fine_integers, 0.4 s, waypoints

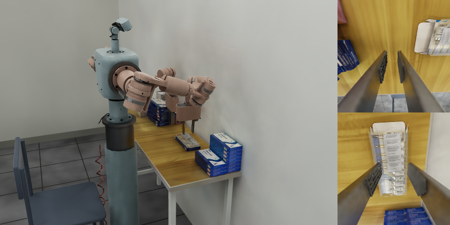R 416 1 80, 4 12 -99, 100 -9 3, 50. L 389 185 84, 1 0 -100, -6 -100 0, 19. Camera -383 -1654 871, 35 87 -34, 93 -38 0
41621,135,7957,-22728,-20777,-1659,4980,38870,18530,8374,-31377,1009,-182,1933

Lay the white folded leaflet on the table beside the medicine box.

41828,2774,7778,-22111,-21392,-1608,4982,38868,18525,8375,-31378,1005,-181,2038
